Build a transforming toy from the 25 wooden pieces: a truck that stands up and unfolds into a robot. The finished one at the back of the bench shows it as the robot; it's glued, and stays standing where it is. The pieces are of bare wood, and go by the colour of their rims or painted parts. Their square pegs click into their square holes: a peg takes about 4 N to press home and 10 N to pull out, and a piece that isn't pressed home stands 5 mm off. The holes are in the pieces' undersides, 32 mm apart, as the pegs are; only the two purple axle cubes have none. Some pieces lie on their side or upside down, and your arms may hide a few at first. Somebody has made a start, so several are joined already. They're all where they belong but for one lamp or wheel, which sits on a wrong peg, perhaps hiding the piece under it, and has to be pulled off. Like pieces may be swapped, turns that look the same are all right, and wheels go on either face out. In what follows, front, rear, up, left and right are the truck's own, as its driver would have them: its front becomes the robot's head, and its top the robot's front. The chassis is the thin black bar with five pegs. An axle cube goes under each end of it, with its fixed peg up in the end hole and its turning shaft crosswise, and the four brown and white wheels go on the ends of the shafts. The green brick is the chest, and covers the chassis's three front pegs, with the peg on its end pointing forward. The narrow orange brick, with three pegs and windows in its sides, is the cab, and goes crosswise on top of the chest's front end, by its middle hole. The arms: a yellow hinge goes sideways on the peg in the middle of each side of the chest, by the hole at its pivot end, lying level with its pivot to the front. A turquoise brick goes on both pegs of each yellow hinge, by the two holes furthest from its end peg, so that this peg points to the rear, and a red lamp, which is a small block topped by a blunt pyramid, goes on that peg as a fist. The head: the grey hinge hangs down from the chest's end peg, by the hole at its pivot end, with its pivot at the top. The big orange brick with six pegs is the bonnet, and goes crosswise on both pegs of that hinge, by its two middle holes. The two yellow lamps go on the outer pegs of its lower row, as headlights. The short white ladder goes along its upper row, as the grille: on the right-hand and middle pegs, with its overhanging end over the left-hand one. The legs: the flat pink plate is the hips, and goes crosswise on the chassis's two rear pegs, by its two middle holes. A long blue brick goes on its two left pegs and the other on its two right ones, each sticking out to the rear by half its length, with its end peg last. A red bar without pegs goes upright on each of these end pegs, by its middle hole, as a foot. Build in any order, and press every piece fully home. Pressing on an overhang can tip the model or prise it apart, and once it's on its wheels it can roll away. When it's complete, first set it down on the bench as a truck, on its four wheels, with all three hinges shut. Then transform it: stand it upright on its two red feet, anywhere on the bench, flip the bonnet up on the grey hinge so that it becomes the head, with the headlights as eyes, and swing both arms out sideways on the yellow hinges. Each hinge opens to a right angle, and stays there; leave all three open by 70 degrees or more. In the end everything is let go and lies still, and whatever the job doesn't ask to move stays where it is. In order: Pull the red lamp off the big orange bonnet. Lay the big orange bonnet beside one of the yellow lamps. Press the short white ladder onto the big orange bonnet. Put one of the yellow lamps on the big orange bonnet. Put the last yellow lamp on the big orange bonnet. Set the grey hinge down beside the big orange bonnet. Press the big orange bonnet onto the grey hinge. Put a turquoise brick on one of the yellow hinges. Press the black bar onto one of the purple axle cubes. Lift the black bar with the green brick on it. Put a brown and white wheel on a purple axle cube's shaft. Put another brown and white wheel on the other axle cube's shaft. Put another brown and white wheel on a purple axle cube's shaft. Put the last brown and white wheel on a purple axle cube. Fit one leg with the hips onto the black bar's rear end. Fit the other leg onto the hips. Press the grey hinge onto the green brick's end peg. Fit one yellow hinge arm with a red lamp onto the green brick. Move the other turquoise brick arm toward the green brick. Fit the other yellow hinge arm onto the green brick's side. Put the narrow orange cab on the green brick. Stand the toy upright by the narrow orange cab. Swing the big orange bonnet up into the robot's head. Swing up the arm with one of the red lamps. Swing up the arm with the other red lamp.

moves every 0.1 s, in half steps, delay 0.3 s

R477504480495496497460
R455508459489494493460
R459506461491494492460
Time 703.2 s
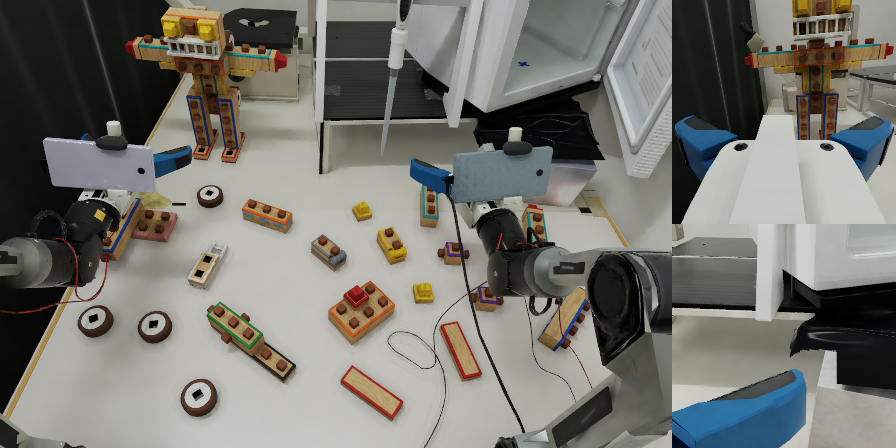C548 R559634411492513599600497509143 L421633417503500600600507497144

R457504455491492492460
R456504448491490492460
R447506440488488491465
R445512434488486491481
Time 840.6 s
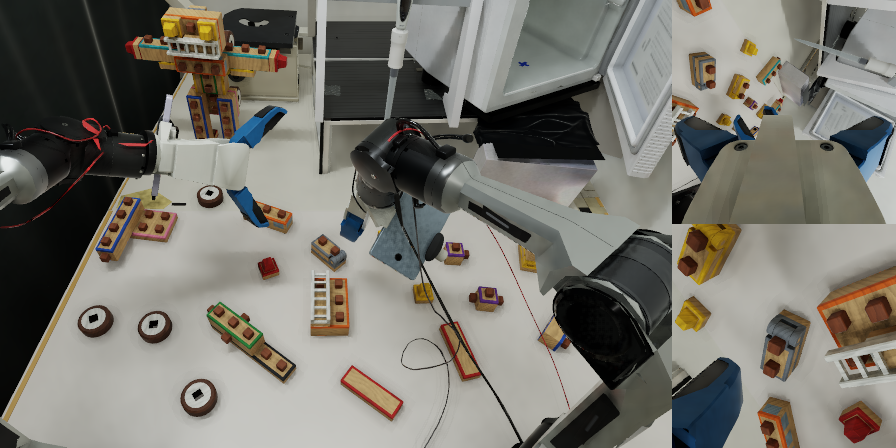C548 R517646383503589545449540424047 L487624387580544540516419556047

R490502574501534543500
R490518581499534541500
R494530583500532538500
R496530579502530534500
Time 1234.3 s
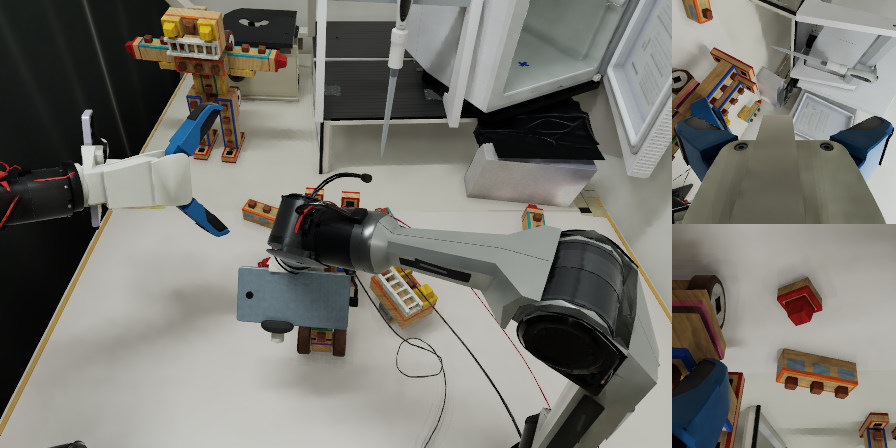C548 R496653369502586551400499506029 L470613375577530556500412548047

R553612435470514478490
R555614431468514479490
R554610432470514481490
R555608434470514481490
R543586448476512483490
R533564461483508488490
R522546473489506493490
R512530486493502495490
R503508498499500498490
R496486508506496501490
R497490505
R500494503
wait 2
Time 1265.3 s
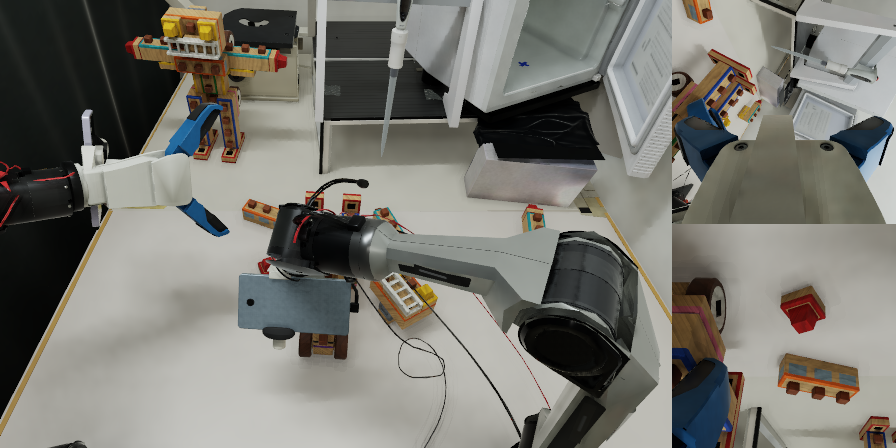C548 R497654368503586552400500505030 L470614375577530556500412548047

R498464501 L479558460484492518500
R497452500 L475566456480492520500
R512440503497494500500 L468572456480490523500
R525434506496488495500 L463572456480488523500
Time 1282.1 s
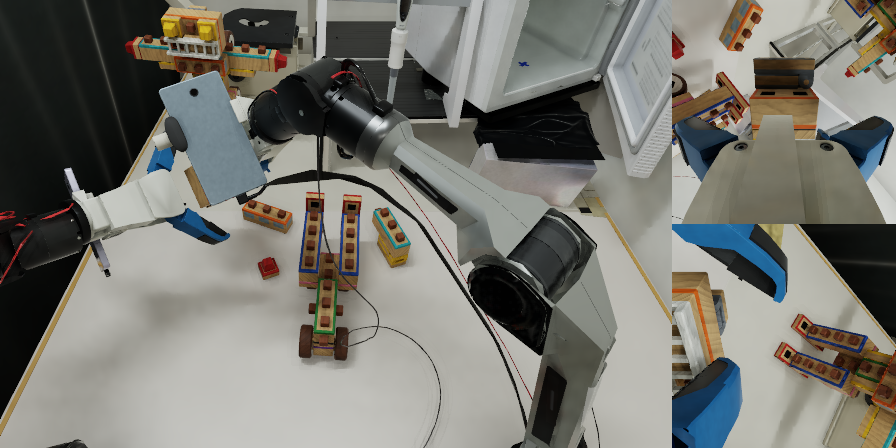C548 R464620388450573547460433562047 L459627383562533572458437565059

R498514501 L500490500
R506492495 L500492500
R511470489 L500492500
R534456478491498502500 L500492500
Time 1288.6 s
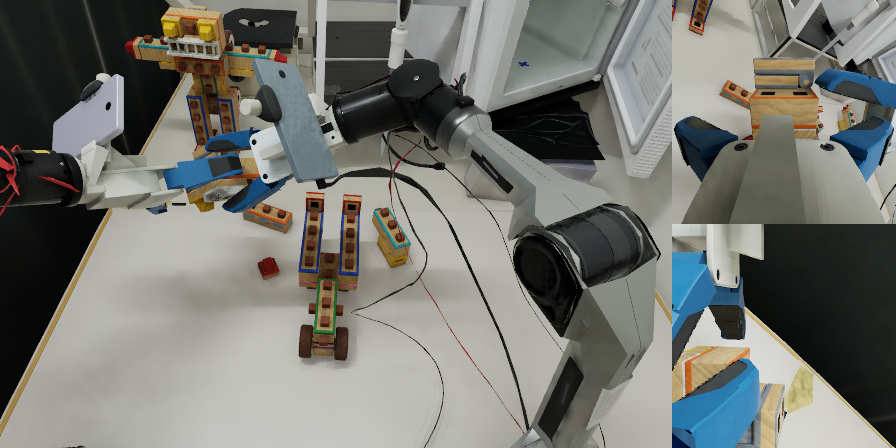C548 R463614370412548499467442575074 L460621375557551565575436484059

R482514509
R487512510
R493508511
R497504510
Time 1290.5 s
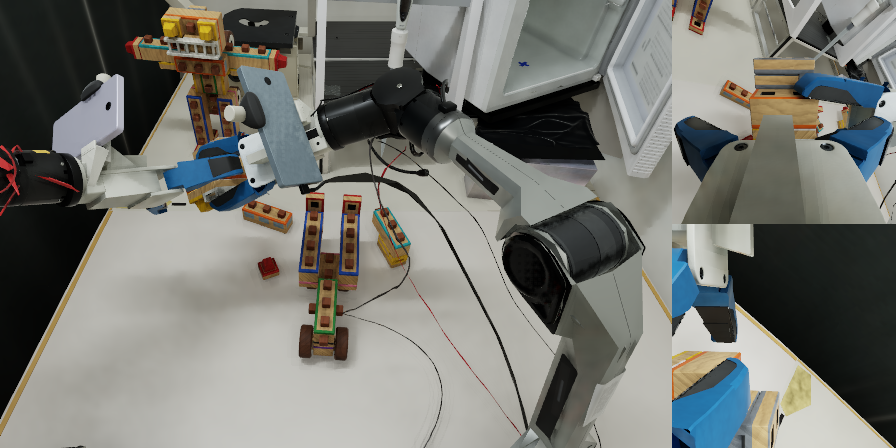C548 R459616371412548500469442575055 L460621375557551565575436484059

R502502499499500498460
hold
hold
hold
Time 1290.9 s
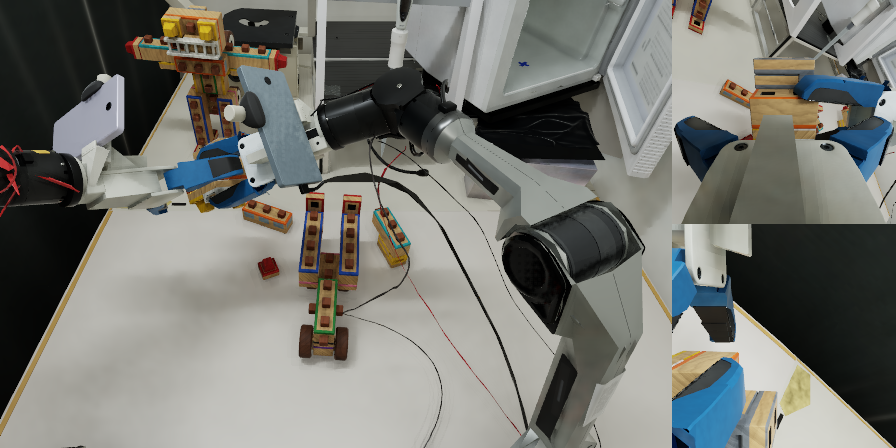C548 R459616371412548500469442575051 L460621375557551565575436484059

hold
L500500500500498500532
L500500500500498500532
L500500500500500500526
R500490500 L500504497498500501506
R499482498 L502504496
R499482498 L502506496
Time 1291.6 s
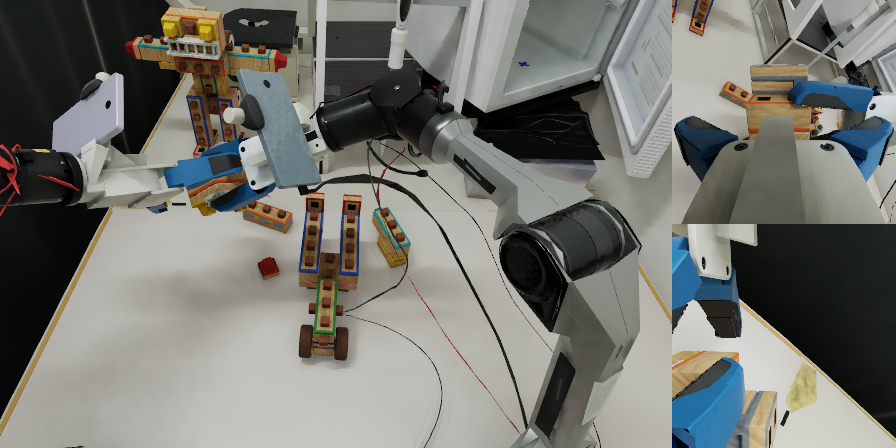C548 R460619371413549500468444576051 L460620375556551565575436485087

R499484498 L500504497
R499484498 L499504498
R499486498
R499488498
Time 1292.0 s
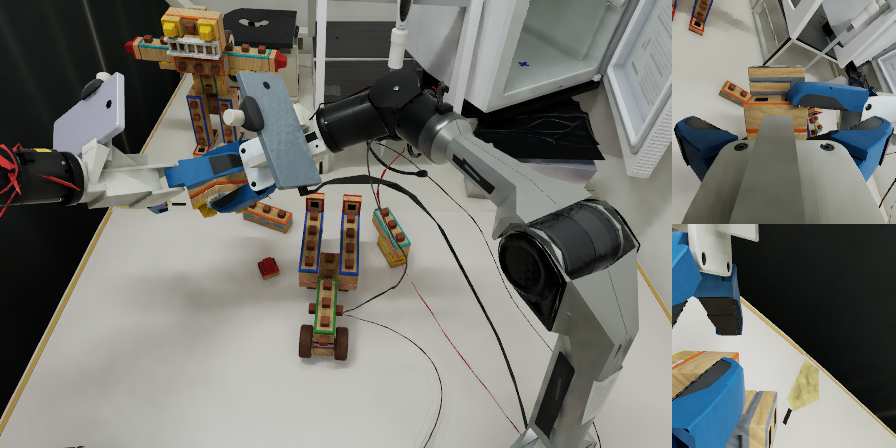C548 R460619371413550500468444576051 L461620375556551565575436485090

R499492498
R517484502504502502490 L488490484
R538476506506506501490 L474480470
R559468504507510499490 L462486468492500506500
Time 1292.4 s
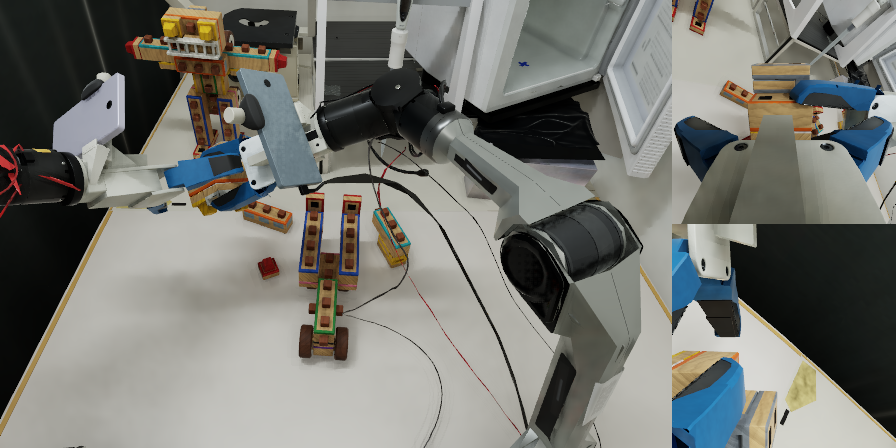C548 R460618371413549500468444576051 L460621375556551565576436485090

R576470506509516498490 L456498476483498511500
R570480508508514497490 L458512485480496513500
R574484497509514495490 L470530501477496516500
R576494483509514493490 L489546509472498517500
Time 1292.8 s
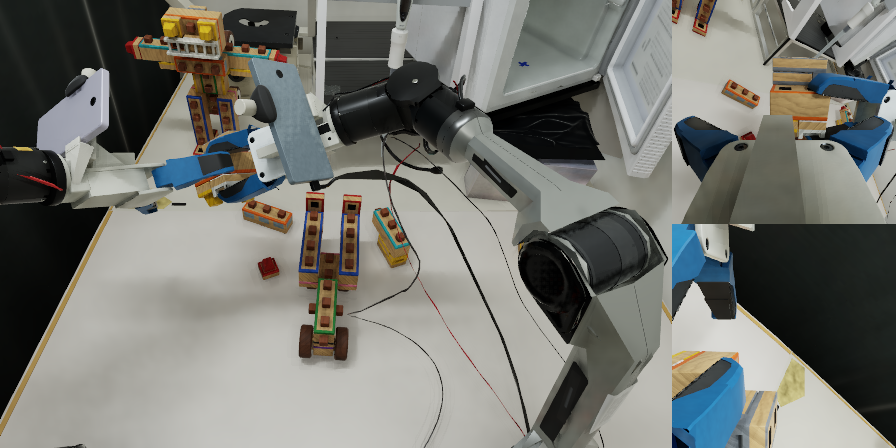C548 R464612371412548504471440575051 L457617372556552564576437485090

R577500475508512491490 L498550514471500518500
R574506465509512488490 L508554517472500519500
R571512457509510488490 L515556519475500523500
R567520452506510488490 L518554519475500523500
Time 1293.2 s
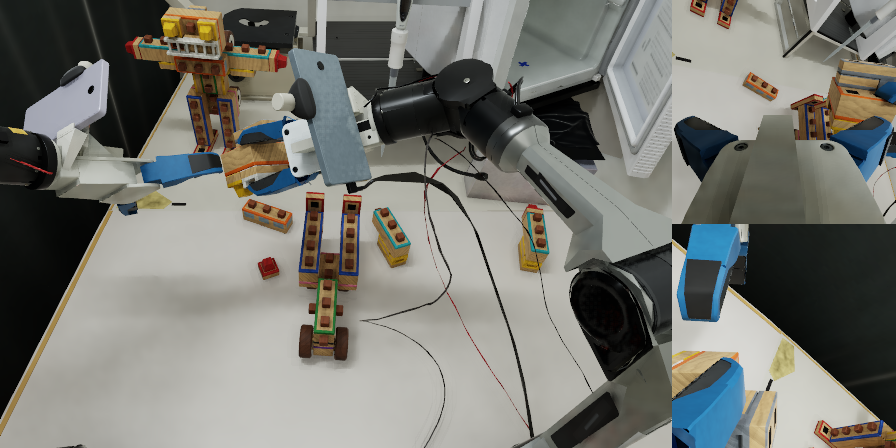C548 R476606368413547513476436573051 L452620372549564560582443494090

R564528449504508489490 L523554523479500524500
R561536445504508489490 L528554526481498528500
R557540443506508488490 L529552528484498528500
R553546441504506486490 L535546531488496530500
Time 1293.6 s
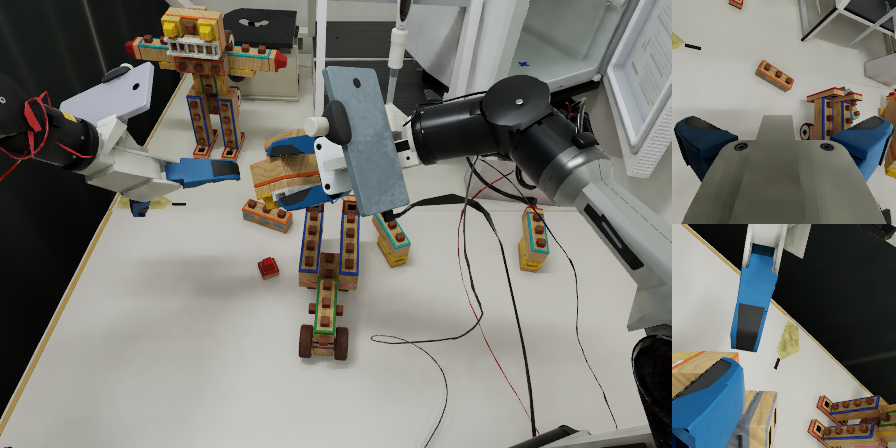C548 R485604361415549519477433570051 L455626375541575552588452499090

R552552444504506486490 L542542533493496531500
R552554449503506488490 L543538532498496532500
R546560449503504488490 L551530529503498530500
R542564447503502488490 L554522526509500531500
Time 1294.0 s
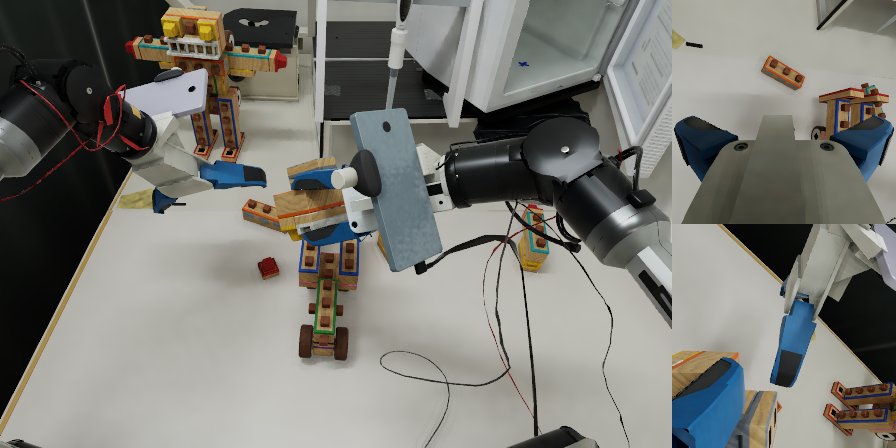C548 R495607348418552523476431568051 L462634381527584546595468503090

R538566445502502486490 L555516525511500530500
R531572442499498486490 L560506514515504526500
R525574442497496487490 L563498506519506524500
R519572447496494488490 L560494501519508521500
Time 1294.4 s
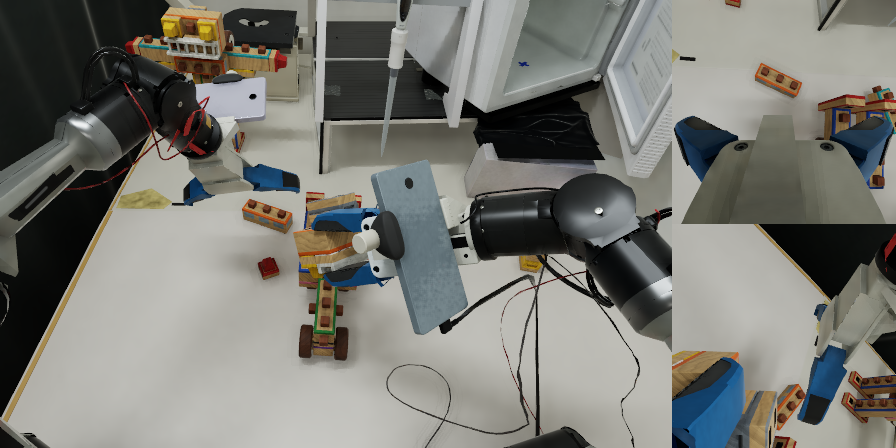C548 R501614338420555526474430566051 L472637386514586549599483501090

R516566452496494488490 L563502499515508519500
R513558459497494490490 L562514497510506515500
R512554467495494491490 L558520495507504512500
R512544480497498492490 L540520496503502510500
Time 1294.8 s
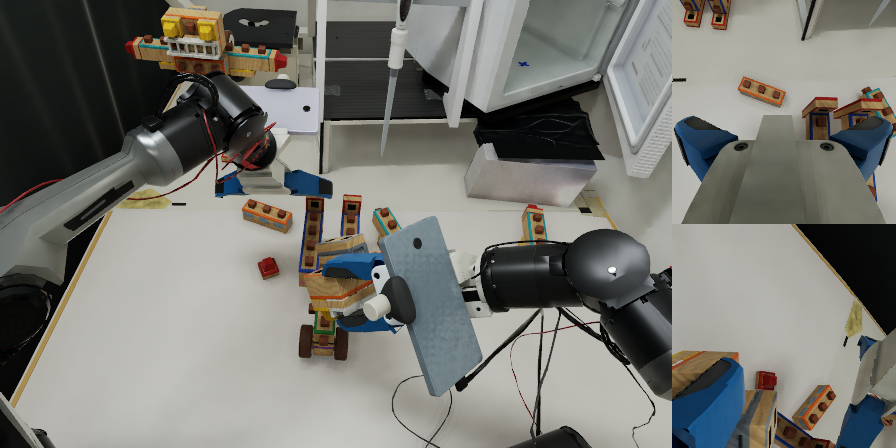C548 R504622327422558524469431565051 L484636387507581558600495496090

R508532491498500494490 L522528498499498508500
R506522498 L508534501495496507500
R507518505 L504536502491494505500
R509518511498504494490 L501534502491496505500
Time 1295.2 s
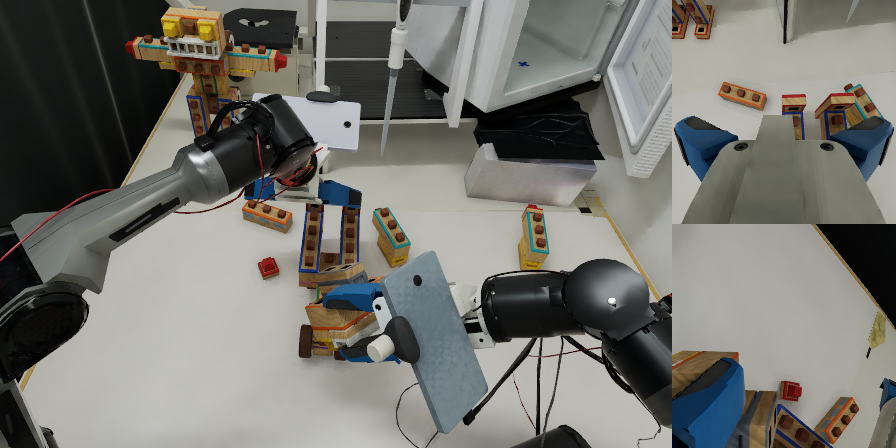C548 R505628321423560521464432565051 L494638386505579561600499492090

R509518511498504494490 L500530500491496505500
R507518512499504496490 L500530497492496503500
R506514511 L499530498492496503500
R503508508 L500530497491496502500
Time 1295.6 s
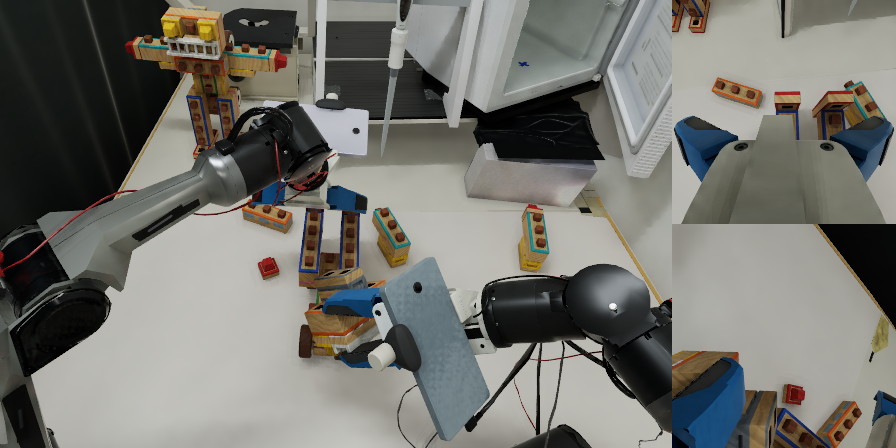C548 R505628320423561520463433564051 L496641386504580560600500494090

R502504503 L500528497491498502500
L498522497492498503500
L494516499495498504500
L492514499495498504500
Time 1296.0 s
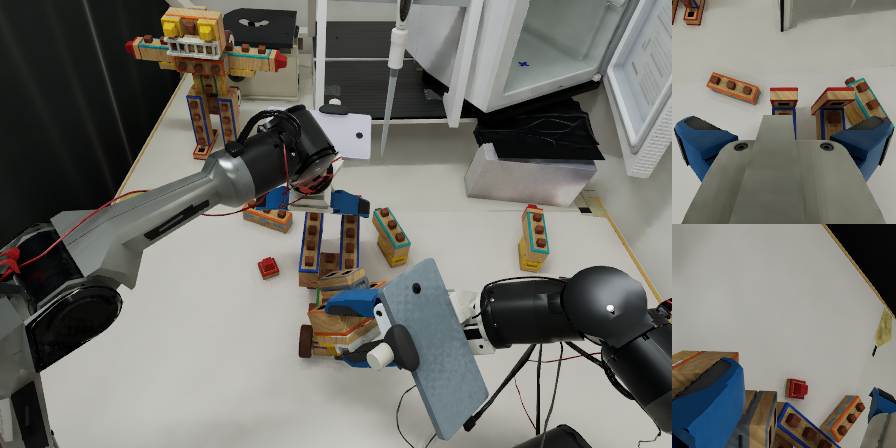C548 R506630321424562521463433564051 L498644386503582558600500495090

L492514499495498504500
L492512499
L492514499
L492512499
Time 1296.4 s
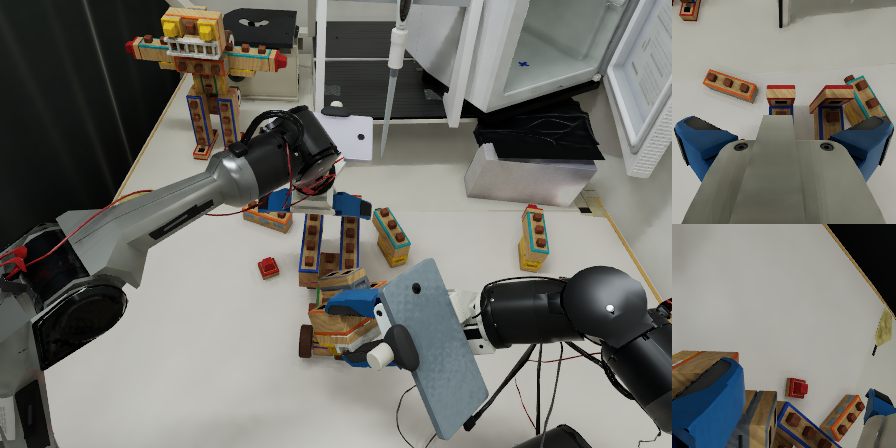C548 R506630321424562521463433564051 L498645386503582557600500495090

L493506501
L497502500
hold
hold
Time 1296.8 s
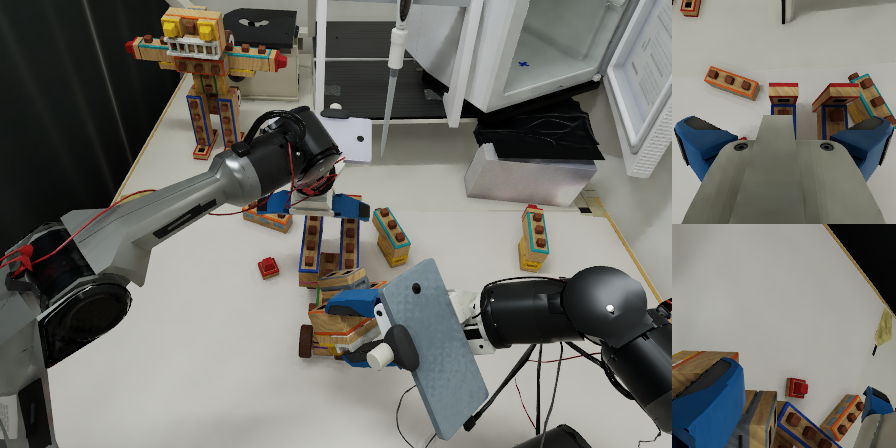C548 R506630321424562521463433564051 L497647386501583556600501496090

hold
L500500500500500500460
L500500500500500500460
L500500500500500500470
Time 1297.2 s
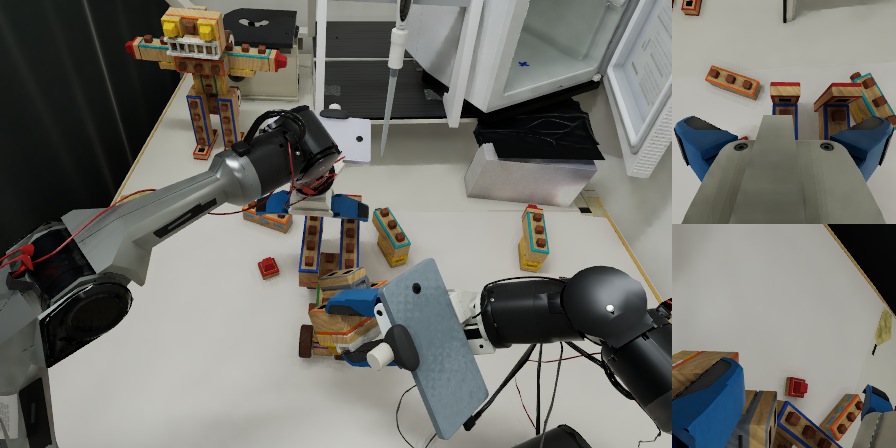C548 R506630321424562521463433564051 L497647386501583555600501496090

L500500500500500500489
hold
hold
hold
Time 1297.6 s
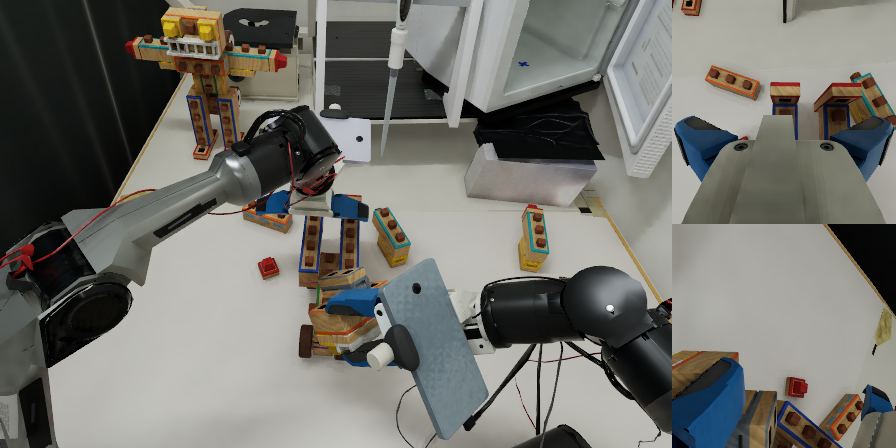C548 R506630321424562521463433564051 L497647386501583555600501496047

hold
L501518507
L500532513
L501536514
L501538514
L504532515503500498500
L504526515
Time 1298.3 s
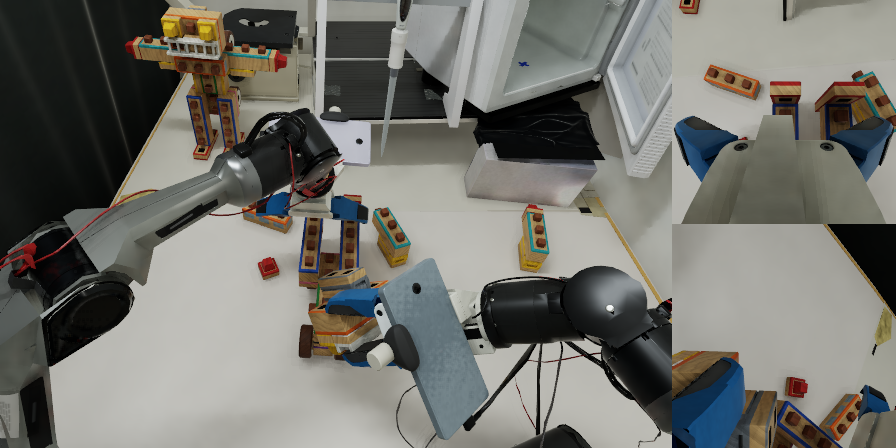C548 R506630321424562521463433564051 L497649386501584555600502496046

L503522513
L501518514
L500518513
L500518513
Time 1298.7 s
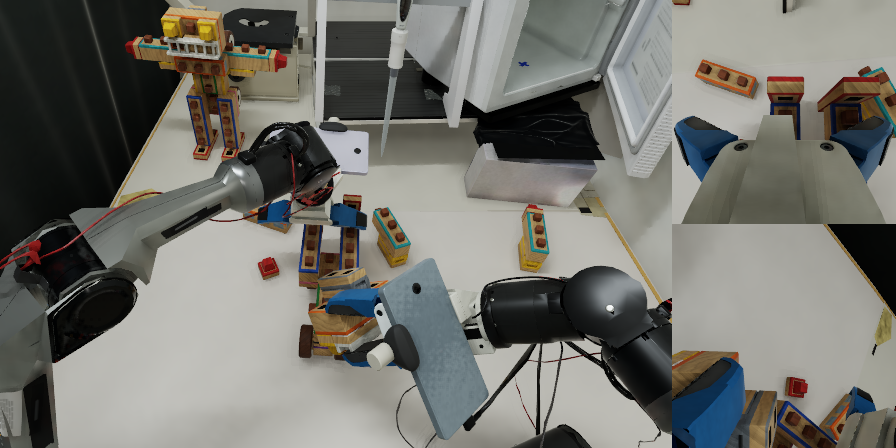C548 R506630321424562521463433564051 L497654387501584554600501496046

L500518513
L499514511
L499508508
L499504508
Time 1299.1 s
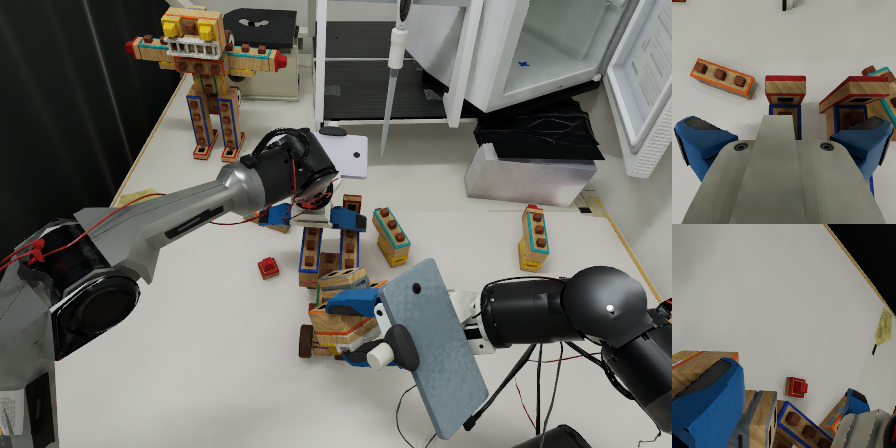C548 R506630321424562521463433564051 L497657388502584555600500496046

L501502507
L499502506
L499502506
L499502506
hold
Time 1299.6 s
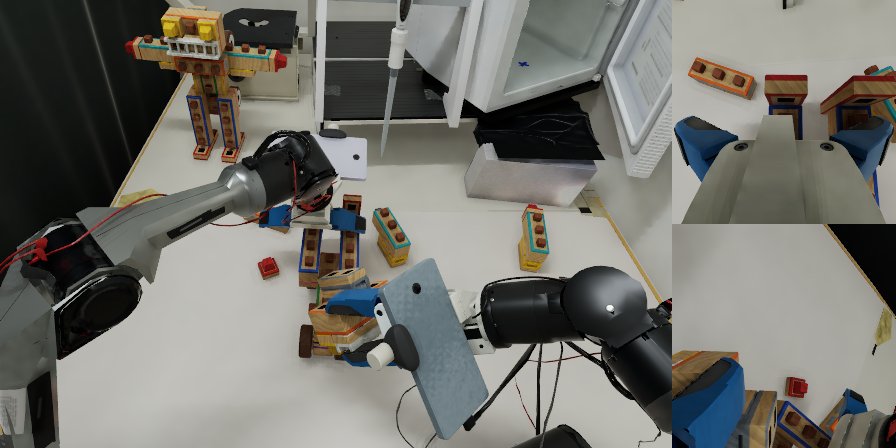C548 R506630321424562521463433564051 L497658389502584555600501496046

hold
hold
hold
hold
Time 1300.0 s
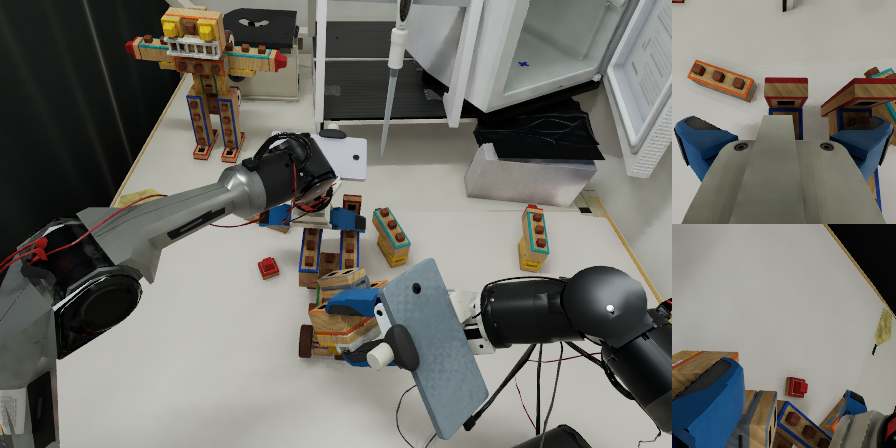C548 R506630321424562521463433564051 L497658390502583556600501496046

R493514478484500500490 L500498500500500500460
R487528454468502498490 L500498500500500500460
R485540436455504497490 L500500500500500500470
R488546433449506494490 L500500500501500502471
R491546433453508491490 L500500500501500502471
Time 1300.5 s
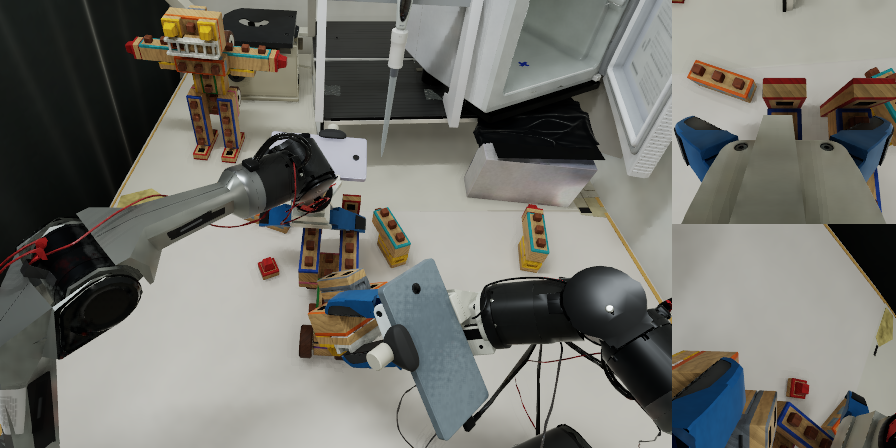C548 R506630319424562519463435566051 L497658390502583556600501496030

R492544432453508489490 L500500500500500500471
R497544431453510486490
R500546432454512483490
R504544433454514480490
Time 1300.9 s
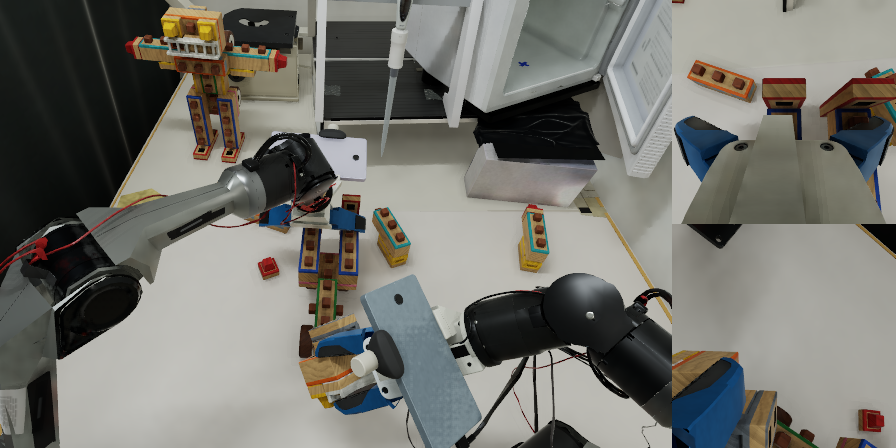C548 R504636309425566505462452580051 L497658390502583556600501496029

R506544437457514478490
R508544445461516472490
R510544454464518470490
R507544474472522464490
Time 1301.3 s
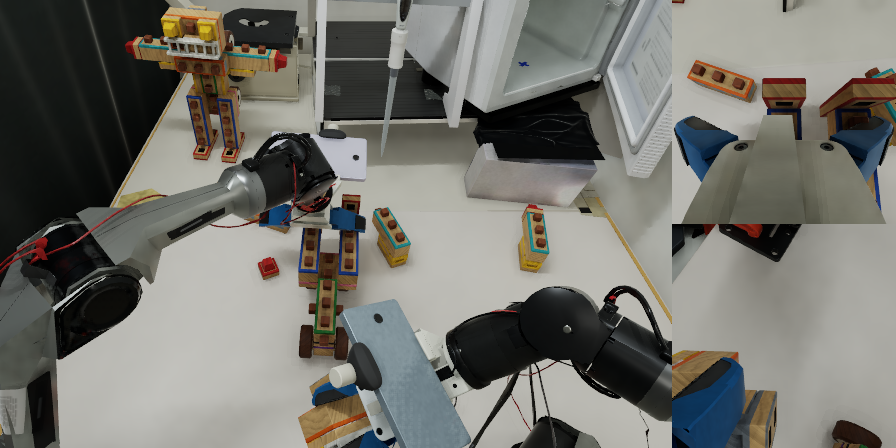C548 R503642296431571489462477590051 L497658390502583556600501496029

R504540489479526463490
R490534520490530462490
R479530542499530463490
R467524564507530467490
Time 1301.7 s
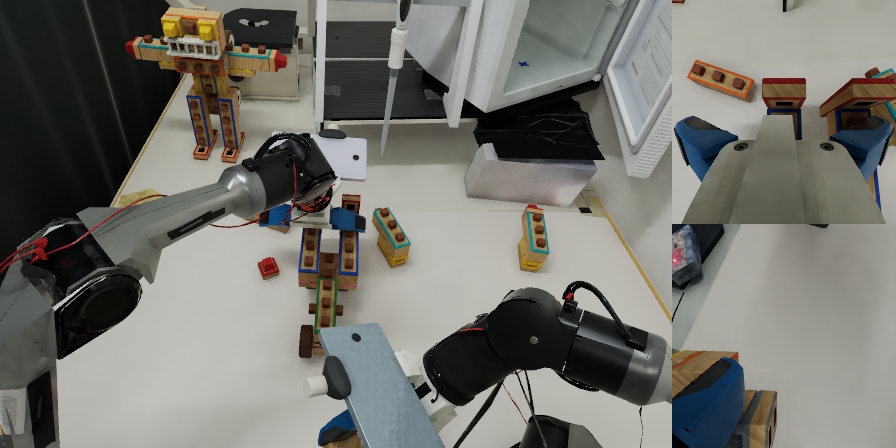C548 R506650286444580477469505595051 L497658390502583556600501496029

R458524576513530472490
R462516565514524479490
R459516565515520483490
R460516559516518485490
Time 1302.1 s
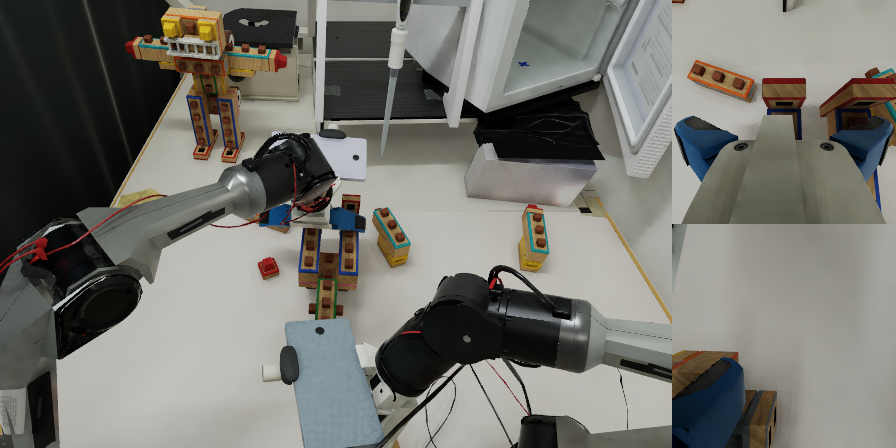C548 R503656292460590483485512598051 L497658390502583556600501496029

R460514557516516488490
R464512551515516490490
R472508545512512493490
R480504539509508495490
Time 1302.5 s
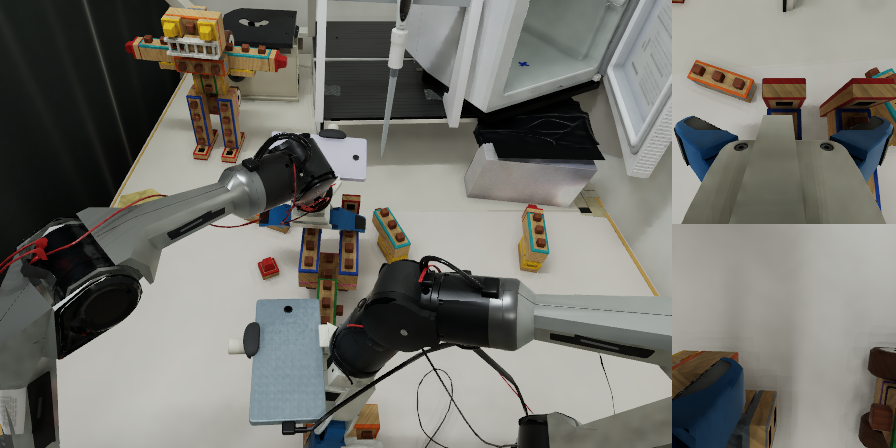C548 R498659300468594492495507600051 L497658390502583556600501496029

R483502534508506497490
R487502528506504498490
R490502526506506498490
R491504527506506498490
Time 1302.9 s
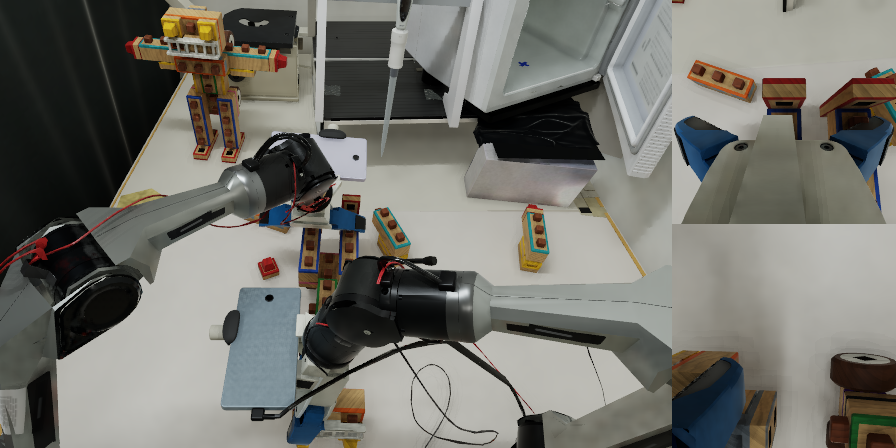C548 R494661307473596500501500600051 L497658390502583556600501496029

R491502527506506498490
R491502527506504498490
R492500522
R495500517
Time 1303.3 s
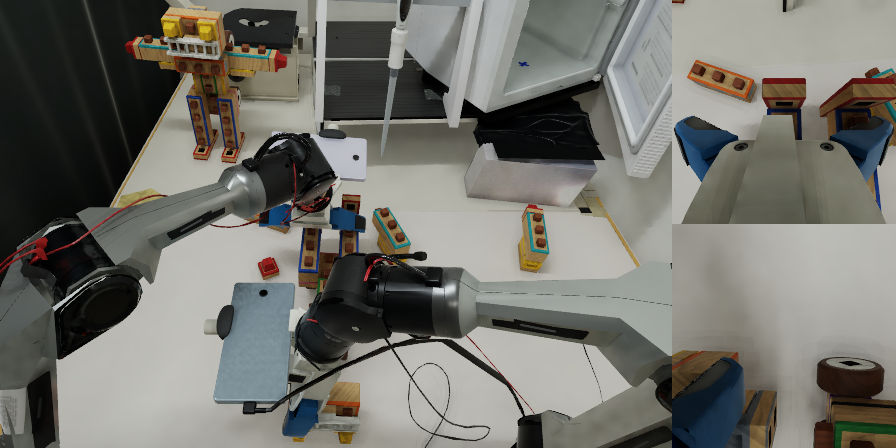C548 R492661310474597502503499600051 L497658390502583556600501496029

R496500511
R496500511
R496500511
R496500511
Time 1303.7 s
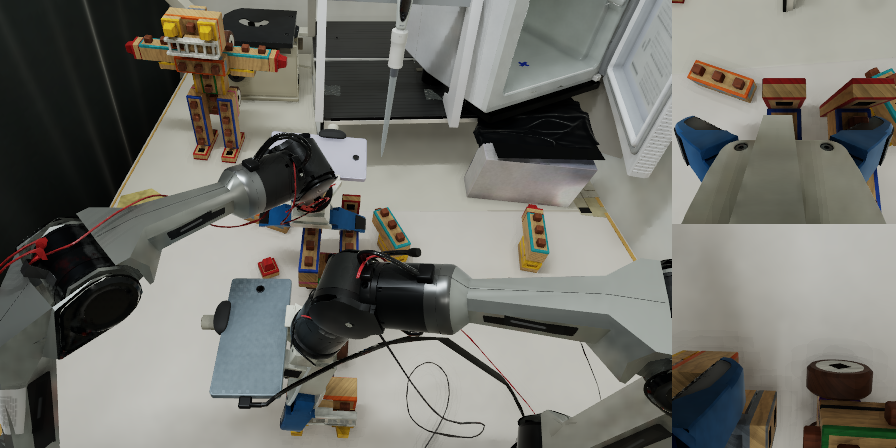C548 R492661311474597503503498600051 L497658390502583556600501496029

R497498510
R499498506
hold
hold
hold
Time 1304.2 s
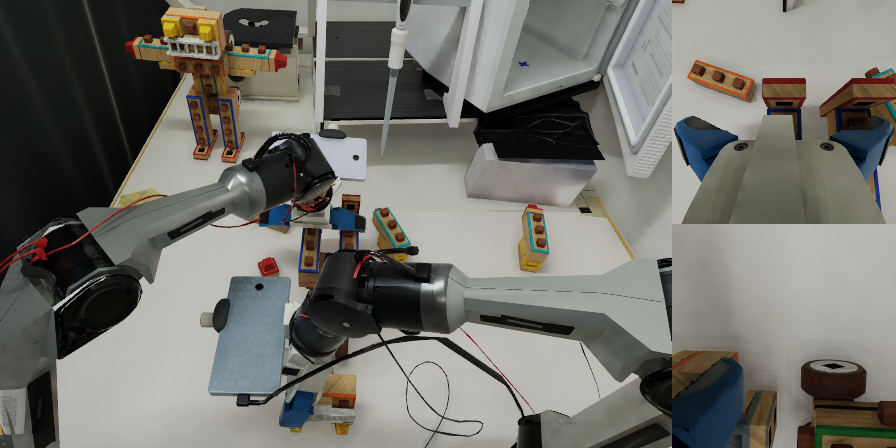C548 R491661312475597505504496600051 L497658390502583556600501496029

hold
R499500506
R500500513
R500500513
R501500512
R500500510
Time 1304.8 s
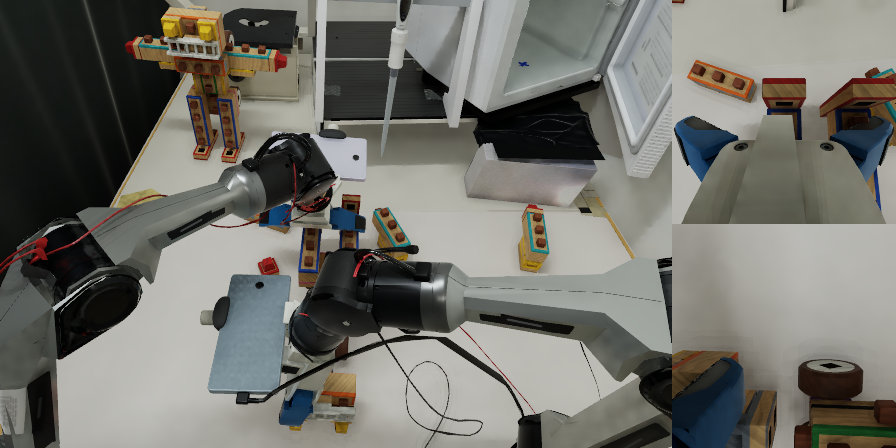C548 R491661313475597505505496600051 L497658390502583556600501496029

R501500507
hold
R498500497
R498500494
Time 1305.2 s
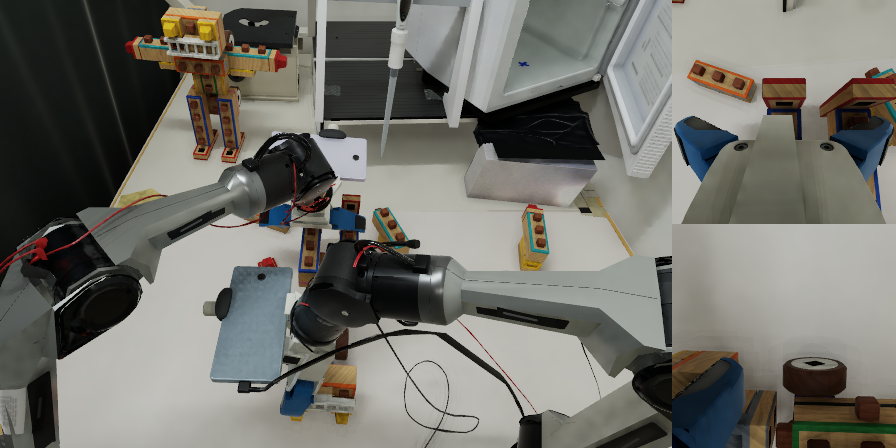C548 R491661316475597506505495600051 L497658390502583556600501496029

R498500494
R499500496
R499500496
hold
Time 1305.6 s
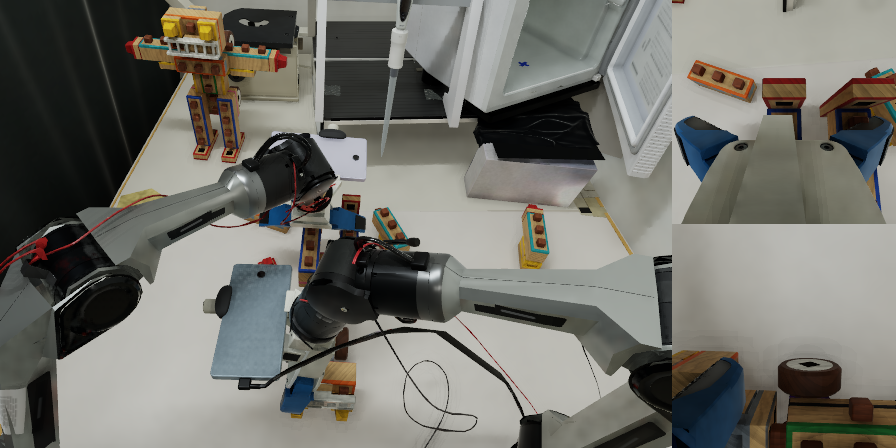C548 R491661317475597506505495600051 L497658390502583556600501496029

hold
hold
R502502503
R503502510
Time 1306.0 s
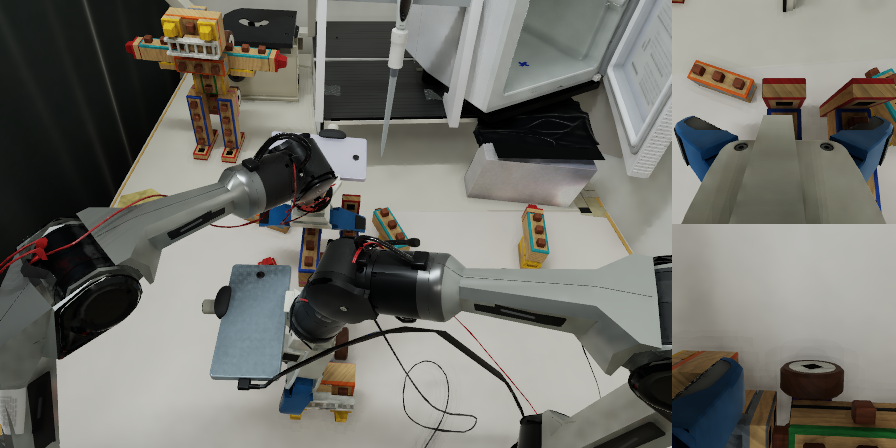C548 R491661317474597505504496600051 L497658390502583556600501496029

R502500516503500500490
R503500513
R502500509
R499500506
R499500506
R499500506
